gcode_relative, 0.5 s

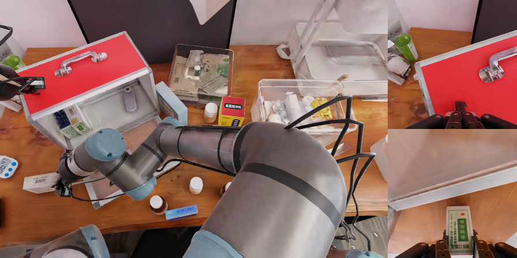R 263 386 56, -7 70 -71, -100 -10 1, 30. L 442 383 261, 48 7 -87, 13 -99 -1, 0. Camera 79 -3 753, 45 -3 -89, -3 -100 2

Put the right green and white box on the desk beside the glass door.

T1 G91 G1 X-0.8 Y-0.3 Z0.0 A0.0 B-0.4 C-0.1 S46.7
T2 G91 G1 X0.0 Y0.0 Z-0.6 A0.0 B0.0 C0.0 S0.0
